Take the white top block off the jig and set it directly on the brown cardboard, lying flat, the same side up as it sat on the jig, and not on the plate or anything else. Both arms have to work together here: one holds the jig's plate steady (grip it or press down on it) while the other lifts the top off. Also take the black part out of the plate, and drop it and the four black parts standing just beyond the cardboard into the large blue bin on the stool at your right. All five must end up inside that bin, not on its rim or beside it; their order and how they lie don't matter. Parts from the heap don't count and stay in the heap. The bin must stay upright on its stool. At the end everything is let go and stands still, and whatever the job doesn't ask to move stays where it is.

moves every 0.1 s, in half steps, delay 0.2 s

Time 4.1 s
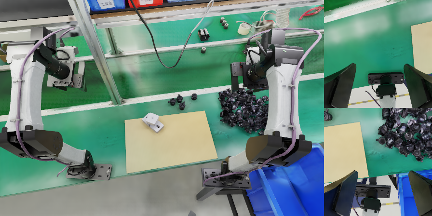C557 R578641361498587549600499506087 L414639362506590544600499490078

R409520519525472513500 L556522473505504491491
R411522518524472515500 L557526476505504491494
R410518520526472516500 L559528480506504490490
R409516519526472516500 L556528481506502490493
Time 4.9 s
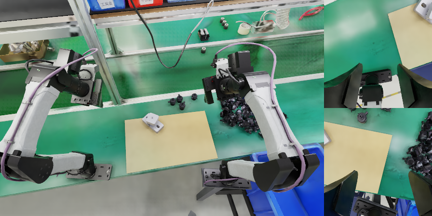C557 R552653362475578557593503537087 L433651351518590540597490479056

R407514518525472517500 L562532503507506485489
R405514517525470517500 L561532507506508483493
R406512515526470518500 L565532512507508481489
R406512515526470518500 L569530514506510478493
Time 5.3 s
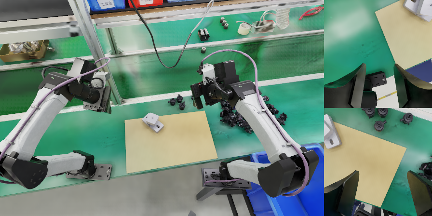C557 R539660363464573558586503550082 L441659349524590538595486474043

R406510515526470518500 L574530517506514475490
R405510517526470518500 L576532518504516474494
R405512517526468518500 L577534524502518473490
R405520517523468516500 L579538525501520472493
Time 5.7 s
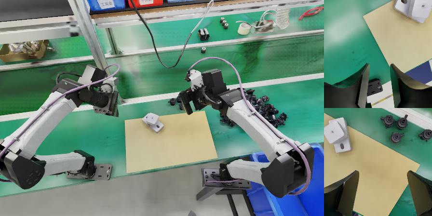C557 R527665363452566558578503562082 L449666350531588536593480469032

R403524516524466515500 L578538529501520472490
R402522515524466515500 L577536531501522472493
R403522513526466516500 L577534535501524472490
R403520513526466516500 L576534537502524471494
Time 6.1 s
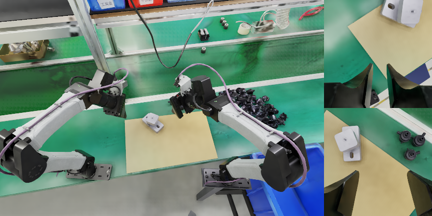C557 R515673364441560554569502572082 L457675353541586531588471463020

R404520511526466516500 L574534536503528472492
R408516512526466516500 L568532535505528473495
R429504508522472514500 L556516527505522477500
R438500506519476514495 L548512525505520480500
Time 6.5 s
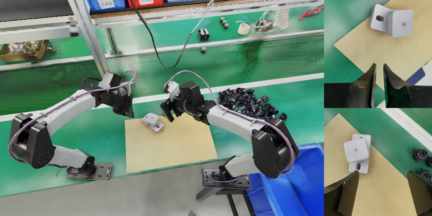C557 R503680365432554549558499581082 L466683358551582524582462457009

R443496505518478513495 L543508522505520480500
R443504500517478510500 L540510520504518482500
R450508497514478508500 L534508516503516483500
R461502495512482507500 L529502513504514486500
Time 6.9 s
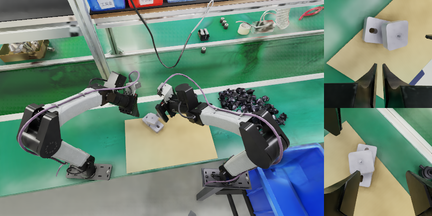C557 R496682367426549547552496586078 L471687361558579521577457452009

R467500496509484508500 L526500511503514488491
R468498495509486508500 L524500510503514488491
R468504495509484505500 L524500510503512488500
R467506492509484505500 L526496511505512489500
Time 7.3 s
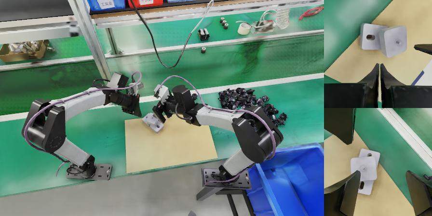C557 R492683368423546545548494588078 L473689362560578518574454450000

R469506493509484505500 L525496513505512489500
R471500494509486505500 L522494511505510489500
R476498493506488506500 L520490510505510489500
R481496493504490505500 L518486509505508489500
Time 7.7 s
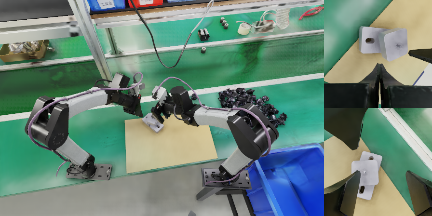C557 R489685368422545543545493589078 L474691363562577517572453449000

R484494492504490505500 L516486508504508490500
R484496492504492505500 L515488507502508492500
R485496493505492503500 L513488506504508493500
R488498493503494502500 L512488507504506493500
